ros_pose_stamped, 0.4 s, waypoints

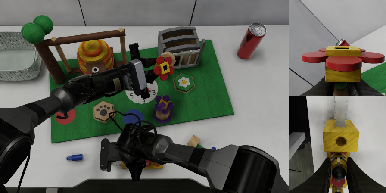R 170 20 63, 2 -1 -100, 100 5 2, 18. L 388 -52 237, 43 -89 -16, -72 -23 -66, 15. Camera -1 -8 889, 41 1 -91, 2 -100 0
right_pose: {position: {x: 0.1703, y: 0.0197, z: 0.0634}, orientation: {x: 0.688, y: 0.725, z: 0.002, w: 0.012}}
right_gripper: {position: 0.0176}
left_pose: {position: {x: 0.3884, y: -0.0521, z: 0.2366}, orientation: {x: 0.458, y: -0.607, z: 0.637, w: 0.125}}
left_gripper: {position: 0.0146}

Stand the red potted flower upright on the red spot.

right_pose: {position: {x: 0.1710, y: 0.0206, z: 0.0499}, orientation: {x: 0.692, y: 0.722, z: 0.001, w: 0.014}}
right_gripper: {position: 0.0000}
left_pose: {position: {x: 0.3885, y: -0.0521, z: 0.2366}, orientation: {x: 0.458, y: -0.607, z: 0.637, w: 0.125}}
left_gripper: {position: 0.0000}
